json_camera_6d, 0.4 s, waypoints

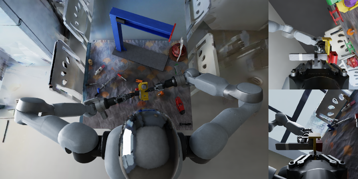R 74 9 1112, -95 31 8, 1 -21 98, 6. L 3 28 1075, 95 -31 -8, 1 -21 98, 23. Camera 1217, -1 -31 -95
{"right": {"position": [0.074, 0.009, 1.112], "rotation": [-0.325, -0.927, -0.190, 0.014, -0.205, 0.979], "gripper": 0.006}, "left": {"position": [0.003, 0.028, 1.075], "rotation": [0.325, 0.926, 0.194, 0.015, -0.210, 0.978], "gripper": 0.023}}

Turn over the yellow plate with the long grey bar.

{"right": {"position": [0.074, 0.009, 1.112], "rotation": [-0.325, -0.926, -0.191, 0.014, -0.207, 0.978], "gripper": 0.000}, "left": {"position": [0.015, 0.023, 1.074], "rotation": [0.326, 0.926, 0.193, 0.015, -0.209, 0.978], "gripper": 0.022}}
